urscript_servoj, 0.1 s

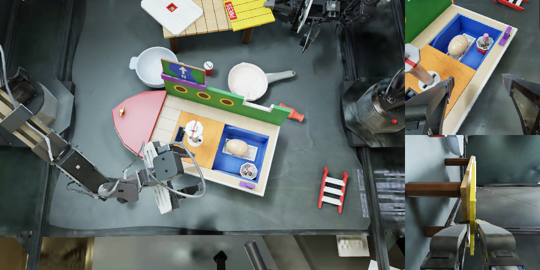R joints -72 26 47 -67 -81 -74, 284 -167 109, 11 99 -5, 1 5 100, 6. L joints -41 15 27 81 47 -119, -178 31 114, 26 -81 -53, -95 -31 0, 62. Camera -313 20 825, 30 -1 -95, 0 -100 1
servoj([-1.2653, 0.4539, 0.8170, -1.1648, -1.4133, -1.2973]) # right
rq_move(232) # right
servoj([-0.7195, 0.2602, 0.4665, 1.4081, 0.8257, -2.0814]) # left
rq_move(4) # left

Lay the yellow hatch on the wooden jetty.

servoj([-1.2634, 0.4836, 0.8048, -1.1482, -1.4369, -1.3306]) # right
rq_move(255) # right
rq_move(1) # left
